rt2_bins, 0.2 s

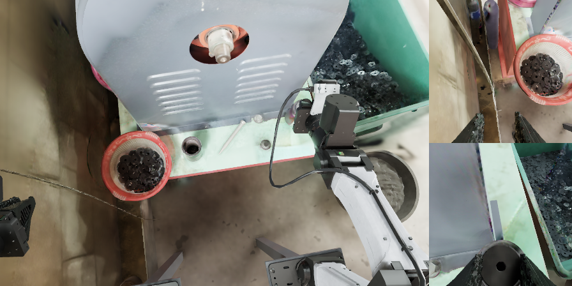R 417 -287 133, 75 -14 -65, -18 -98 0, 30. L 258 330 306, 62 -10 -77, -15 -99 1, 26. Camera 185 -2 801, 25 -4 -97, -17 -99 0

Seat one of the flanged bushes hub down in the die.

0 126 128 126 128 127 128 185 128 128 128 128 128 128 186
